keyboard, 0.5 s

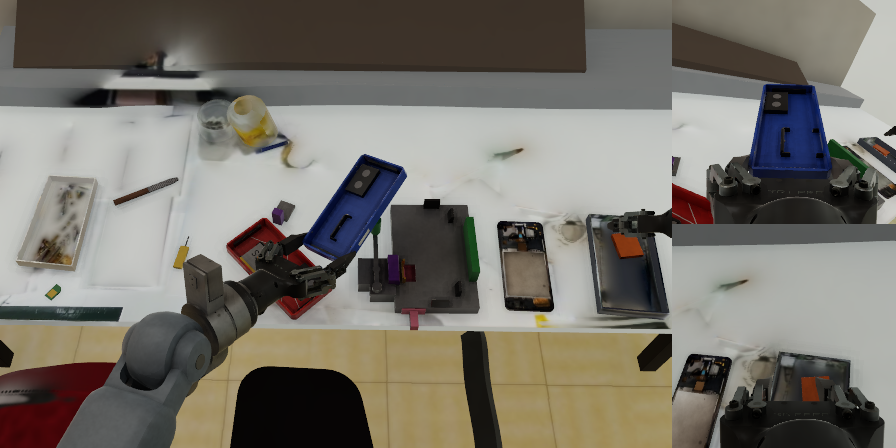R 449 894 575, -16 84 51, 99 13 9, 48. L -6 864 523, 67 28 68, 74 -32 -59, 84. Camera 965, 0 84 54, 100 0 0

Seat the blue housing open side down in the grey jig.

R> a113 r59 w4 i5 e5 j33 z52 L> d59 r18 w10 k20 q2 l33 x41
